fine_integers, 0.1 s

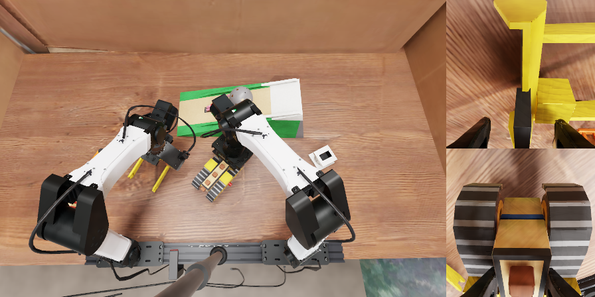R 259 -44 120, -18 18 -97, -67 -74 -1, 31. L 316 186 71, 13 23 -96, -88 48 0, 45. Camera 53 -33 850, 33 0 -95, -1 -100 0
25901,-4413,12045,-28163,10797,3527,3101,31559,18572,7055,-14795,24952,1952,4534

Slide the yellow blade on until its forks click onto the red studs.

25891,-4418,12034,-28161,10767,3519,0,31564,18592,7055,-14784,24960,1956,4083
